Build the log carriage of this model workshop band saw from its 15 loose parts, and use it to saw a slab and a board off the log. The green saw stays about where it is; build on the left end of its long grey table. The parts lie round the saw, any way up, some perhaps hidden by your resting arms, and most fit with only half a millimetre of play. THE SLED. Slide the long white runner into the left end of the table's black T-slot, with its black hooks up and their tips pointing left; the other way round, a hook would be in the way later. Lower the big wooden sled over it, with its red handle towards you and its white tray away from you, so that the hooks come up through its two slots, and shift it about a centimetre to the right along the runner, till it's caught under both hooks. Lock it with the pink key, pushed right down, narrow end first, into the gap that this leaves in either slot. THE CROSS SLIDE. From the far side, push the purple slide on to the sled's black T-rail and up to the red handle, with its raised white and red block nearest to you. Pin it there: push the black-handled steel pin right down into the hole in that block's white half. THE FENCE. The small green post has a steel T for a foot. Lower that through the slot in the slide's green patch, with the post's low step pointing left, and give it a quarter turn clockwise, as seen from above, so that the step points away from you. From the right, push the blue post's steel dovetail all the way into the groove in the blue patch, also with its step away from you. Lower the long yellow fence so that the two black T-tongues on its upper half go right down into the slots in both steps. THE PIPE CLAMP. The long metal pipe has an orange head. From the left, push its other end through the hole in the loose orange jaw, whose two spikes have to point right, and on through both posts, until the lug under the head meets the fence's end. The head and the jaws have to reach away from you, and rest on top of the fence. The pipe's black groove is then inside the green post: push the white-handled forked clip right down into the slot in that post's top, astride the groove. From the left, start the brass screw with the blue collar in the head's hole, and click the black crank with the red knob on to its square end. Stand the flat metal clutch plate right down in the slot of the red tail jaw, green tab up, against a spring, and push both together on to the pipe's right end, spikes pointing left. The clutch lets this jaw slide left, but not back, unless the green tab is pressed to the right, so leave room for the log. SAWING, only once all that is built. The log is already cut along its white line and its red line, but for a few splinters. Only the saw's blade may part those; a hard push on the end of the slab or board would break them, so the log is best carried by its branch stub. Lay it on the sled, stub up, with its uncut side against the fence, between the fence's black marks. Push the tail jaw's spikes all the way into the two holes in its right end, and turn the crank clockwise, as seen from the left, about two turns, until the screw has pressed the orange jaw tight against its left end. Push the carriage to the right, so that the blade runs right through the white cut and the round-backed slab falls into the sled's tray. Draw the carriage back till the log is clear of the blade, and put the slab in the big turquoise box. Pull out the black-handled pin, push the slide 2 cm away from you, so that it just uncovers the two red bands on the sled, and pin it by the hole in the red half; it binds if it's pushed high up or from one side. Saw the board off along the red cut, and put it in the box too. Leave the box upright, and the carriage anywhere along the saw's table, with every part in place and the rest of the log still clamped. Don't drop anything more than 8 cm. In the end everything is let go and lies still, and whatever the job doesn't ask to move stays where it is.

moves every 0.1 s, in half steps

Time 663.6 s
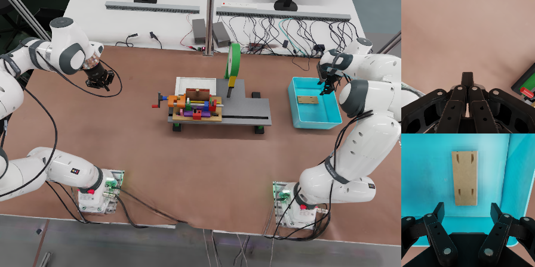C567 R684753432500600500504500600072e643633334 L392704395501600500585499553001e363613280

R497496488
R498498490
R500500492
R500500492
R500500492
R500500492
R500500494
R500498494
R500498494
R500498494
R500500494
R500500494
R498500494
R498500494
R498484494
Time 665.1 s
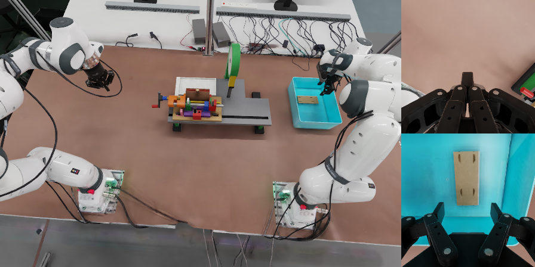C567 R684753431500600500505500600072e643632333 L392704395501600500585499553001e363613280

R498468496
R486452493502496498492
R476440493504492500492
R449434487506484500492
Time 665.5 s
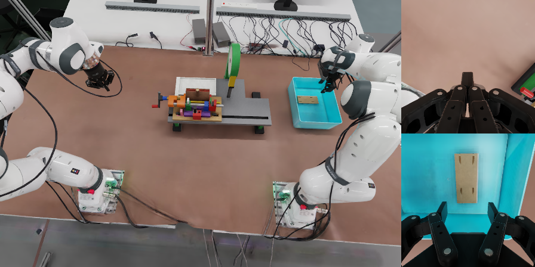C567 R683746431501600501503499600064e641630330 L392704395501600500585499553001e363613280

R427434480508478500500
R394434471510470500500
R368434467514464499500
R350438463516460497500
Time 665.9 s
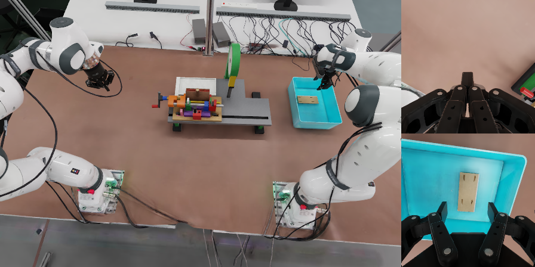C567 R668736429501600504490496599064e637623321 L392704395501600500585499553001e363613280

R340444462520458497500
R338450460520458497500
R338454460520458495500
R342456462522458493500 L516500501500502500531
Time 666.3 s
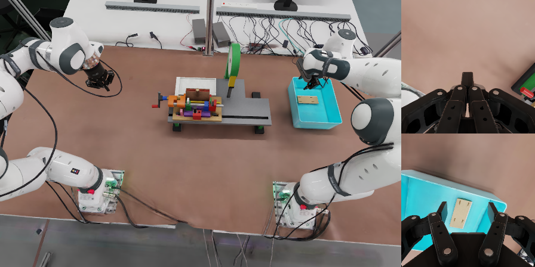C567 R642728424501599512470489595064e633616307 L392704395501600500585499553001e363613280

R344456464522460493500 L532500504500506500531
R344458464522462493500 L565500509500510500530
R344456464522462493500 L593500515500514500518
R342458464522462493500 L631502521500518500505
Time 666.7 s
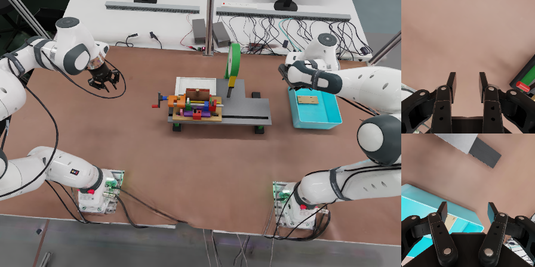C567 R618722418501598521450483585064e630613296 L400703394501600501588499548032e363613281

R342462462522462491500 L658508528498522500500
R344466458522464491500 L678514531498524500500
R343470454522464491500 L688518535496526498500
R345476448522464491500 L692522528496526498500
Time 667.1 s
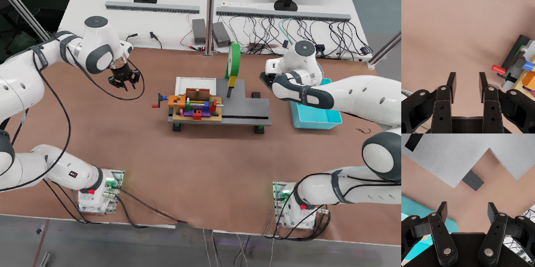C567 R593718411502596529434479572064e628612288 L423702395500600502593499536032e368611289

R345480444521464489500 L691522524496526498500
R347484440521466489500 L691524512496524498500
R347488436519466489500 L692524504496524496500
R348492431519464489500 L690526491496524496500
